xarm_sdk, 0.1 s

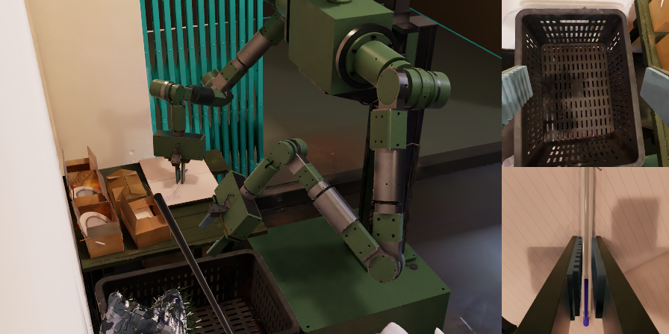R 481 -208 29, 5 8 -100, 85 -53 0, 7. L 541 293 173, 56 -19 -81, -8 -98 17, 86. Base. Camera 890 1503 1128, -30 -80 -52, -94 35 0
right.set_servo_cartesian([481.3, -208.3, 29.3, -179.9, -5.3, 58.1])
right.set_gripper_position(74)
left.set_servo_cartesian([541.0, 293.4, 173.1, 168.1, -34.4, 2.1])
left.set_gripper_position(850)
base.move(0.0, 0.0, 0.0)

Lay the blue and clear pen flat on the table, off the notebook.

right.set_servo_cartesian([479.0, -211.1, 33.4, -179.7, -4.7, 58.0])
right.set_gripper_position(0)
left.set_servo_cartesian([541.2, 293.6, 173.3, 168.1, -34.4, 2.2])
